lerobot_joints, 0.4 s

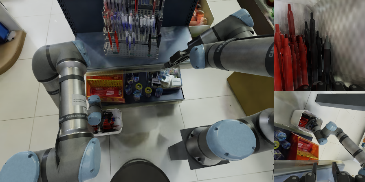R joints -87 -91 -140 -38 138 162, 353 -217 660, -4 74 -67, -36 61 70, 30. L joints -86 -182 -113 -6 94 97, 223 208 67, -50 4 -86, -86 6 51, 8. Camera -21 -15 1250, 41 -6 -91, -15 -99 0
{"right_j1.pos": -86.6, "right_j2.pos": -91.3, "right_j3.pos": -139.7, "right_j4.pos": -38.3, "right_j5.pos": 138.1, "right_j6.pos": 161.7, "right_grip.pos": 34, "left_j1.pos": -86.2, "left_j2.pos": -181.7, "left_j3.pos": -112.7, "left_j4.pos": -5.7, "left_j5.pos": 94.3, "left_j6.pos": 96.5, "left_grip.pos": 9}

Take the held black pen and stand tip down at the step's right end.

{"right_j1.pos": -86.6, "right_j2.pos": -91.3, "right_j3.pos": -139.7, "right_j4.pos": -38.3, "right_j5.pos": 138.1, "right_j6.pos": 161.7, "right_grip.pos": 50, "left_j1.pos": -85.3, "left_j2.pos": -168.8, "left_j3.pos": -129.3, "left_j4.pos": 11.4, "left_j5.pos": 92.1, "left_j6.pos": 96.1, "left_grip.pos": 0}
